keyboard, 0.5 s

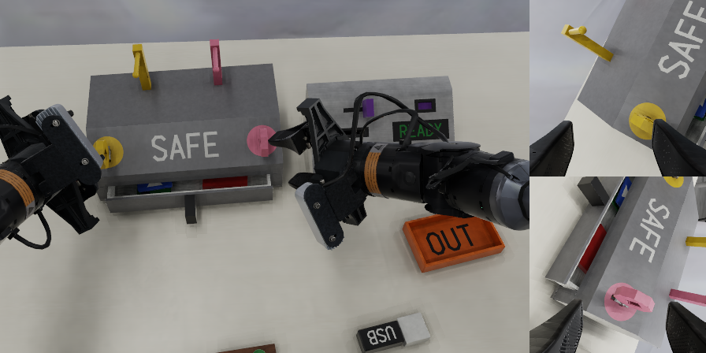R 31 597 414, -67 56 49, -39 -82 42, 56. L -219 561 416, 22 49 84, 50 69 -53, 55. Camera 729, 0 84 55, 100 0 0

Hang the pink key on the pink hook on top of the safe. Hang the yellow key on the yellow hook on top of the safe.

R> a8 f2 w16 k14 q1 j14 L> a2 f14 s1 i9 e14 j9
